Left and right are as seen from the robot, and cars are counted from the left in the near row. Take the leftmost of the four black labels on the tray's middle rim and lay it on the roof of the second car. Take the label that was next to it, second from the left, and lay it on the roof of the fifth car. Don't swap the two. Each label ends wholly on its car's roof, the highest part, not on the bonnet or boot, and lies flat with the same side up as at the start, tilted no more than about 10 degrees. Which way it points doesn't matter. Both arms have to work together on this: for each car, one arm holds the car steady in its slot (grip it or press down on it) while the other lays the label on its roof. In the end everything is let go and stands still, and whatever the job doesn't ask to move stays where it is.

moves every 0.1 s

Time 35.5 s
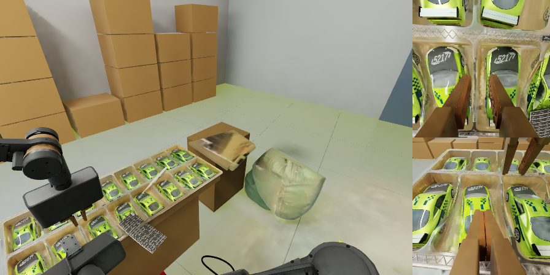C529 R419619321434548558566500575000e541562276 L413619343489599512570500572015e371519283 E500529

R520484518501502500500 L511503547500502500500
R531493528501503500500 L511504544
R535498532500504500500 L509507533499501500500
R537499533500504500500 L507511523
R538500534500504500500 L503511511
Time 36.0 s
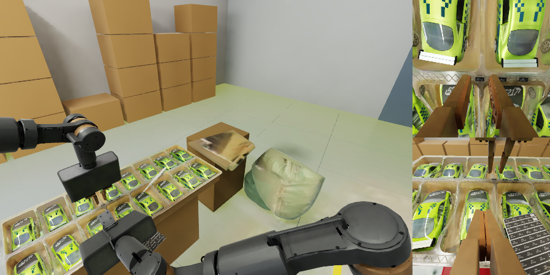C529 R435616337438547563571500571000e554557286 L417621361489599512571500570015e385529291 E500529

R538501534500505500500 L501511502
R538501534500505500500e524489513 L500506500
R537500533499504500500e523488511 L500502499
R535501531500503499500
R533502529500503499500
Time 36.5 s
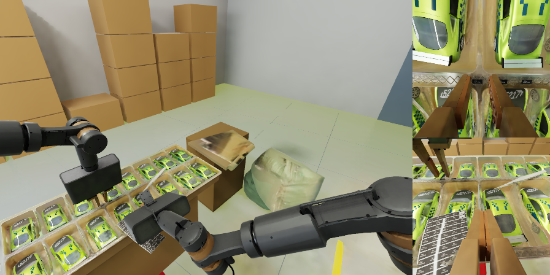C529 R453616352442547567575500566000e566553292 L417623361489599511571501570015e386530291 E500529

R524508521
R515513513
R507513506
R502511502
R500506500
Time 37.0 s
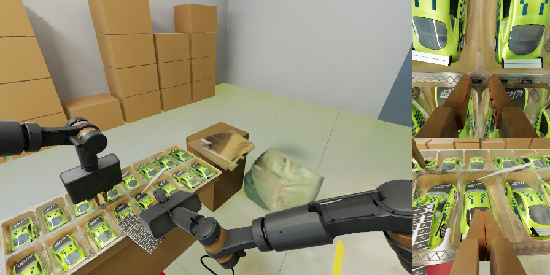C529 R460621359443548567576499565000e571556294 L417623361489599511571501570015e386530291 E500529

R500502499
hold
hold
L499504499
L499507498
L500507498
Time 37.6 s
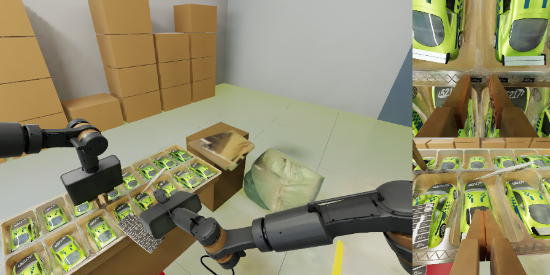C529 R460621359443548567576499565000e571557294 L418624361489599511571500570015e386530291 E500529

L500506499
L499503500500500500492
L499501500500500500492
hold
hold
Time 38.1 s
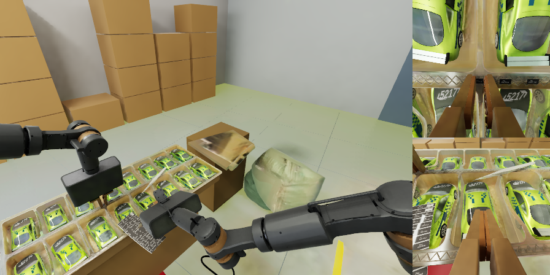C529 R460621359443548567576499565000e571557294 L418625360489599511572500570007e385531291 E500529

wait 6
L500499499
L500496499
L500495500500500500509
L501495500501500500510
L501497500
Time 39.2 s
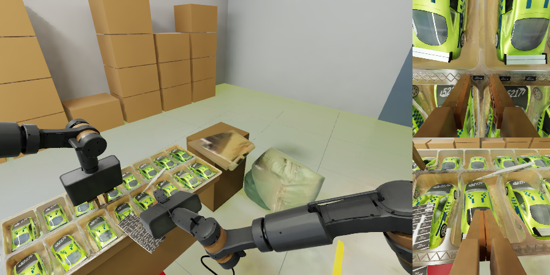C529 R460621359443548567576499565000e571557294 L418623360489599511571500570016e385530291 E500529

hold
hold
hold
L498503501
L496506502
L498506501
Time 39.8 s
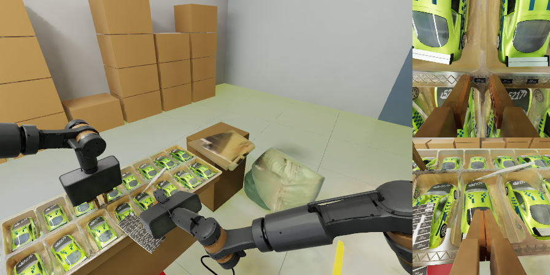C529 R460621359443548567576499565000e571557294 L417624360489599512571500570016e385530291 E500529

L500505500
L500503500500500500491
L500502500500500500491
hold
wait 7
R496504502 L500497500
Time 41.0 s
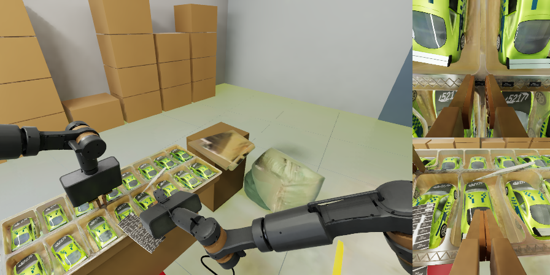C529 R460621359443548567576499565000e571557294 L417625360489599512571500570009e385531291 E500529

R493507504 L500493500
R494508504 L507493507
R496508502 L515494514500501499500
R498507500 L523498521502502499500
R499506500 L528501526503503499500
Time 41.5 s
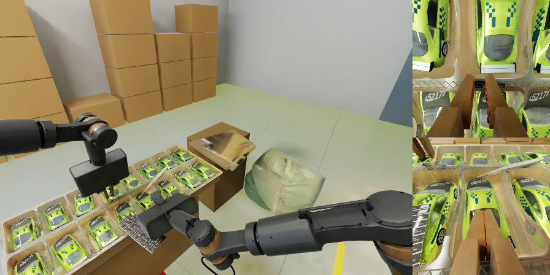C529 R458624360443547567576500565000e568560293 L422621369489598515572498569009e393533293 E500529

R500505500 L531501527504504498500
R501505499e498498499 L531501527506503497500
R501503499e498496500 L533502515505503498500
L536502503503504499500
L534501488499504499500
